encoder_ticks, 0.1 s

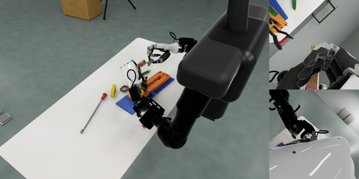R joints 12 -15 45 114 -120 -6 -3, 307 49 286, -5 96 -26, 76 21 62, 13, tips -36 129 218, -31 158 204, -40 120 158, -60 125 150, -80 130 142. L joints -8 6 -60 -80 122 20 -25, 405 16 206, 16 -98 -11, 73 4 68, 9, tips 36 132 219, 33 158 206, 41 123 159, 61 128 151, 82 134 144. Camera -118 796 841, 43 -62 -65, -82 -57 0
2188,1879,2555,3345,685,1980,2009,13,-36,129,218,-31,158,204,-40,120,158,-60,125,150,-80,130,142,1960,2113,1370,1135,3437,2277,1759,9,36,132,219,33,158,206,41,123,159,61,128,151,82,134,144

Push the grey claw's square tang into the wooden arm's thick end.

2228,1873,2557,3315,692,1967,2030,0,-36,129,218,-31,158,204,-40,120,158,-60,125,150,-80,130,142,1960,2113,1370,1135,3437,2277,1759,0,36,132,219,33,158,206,41,123,159,61,128,151,82,134,144
